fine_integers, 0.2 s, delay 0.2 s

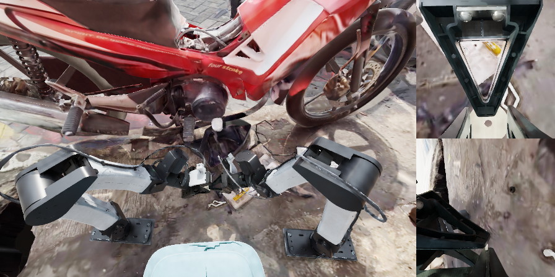R 167 26 131, -7 87 -48, 4 -48 -88, 1. L 163 47 135, 6 -75 -66, -100 -9 2, 29. Camera -80 -6 834, 55 7 -83, 7 -100 -4
16724,2611,13146,-20708,-833,546,87,16291,4691,13505,18106,-16348,8046,2939

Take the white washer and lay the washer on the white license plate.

16728,2615,13141,-20707,-817,554,0,16337,4542,13633,18064,-16314,8120,5018
